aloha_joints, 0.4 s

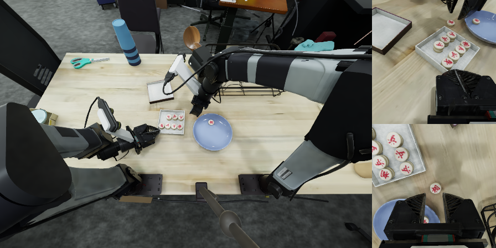R joints 36 111 82 -50 -8 -33, 312 15 46, 7 22 -97, 94 -33 -1, 35. L joints 36 86 16 -26 68 88, 206 180 31, 52 -77 -37, -79 -60 14, 0. Camera 21 65 525, 40 -1 -92, 0 -100 2
[0.633, 1.503, 0.276, -0.448, 1.193, 1.537, 0.00, 0.633, 1.936, 1.431, -0.876, -0.138, -0.582, 0.37]

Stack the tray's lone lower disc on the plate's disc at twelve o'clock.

[0.636, 1.490, 0.265, -0.441, 1.167, 1.536, 0.00, 0.632, 1.967, 1.416, -0.828, -0.136, -0.580, 0.37]
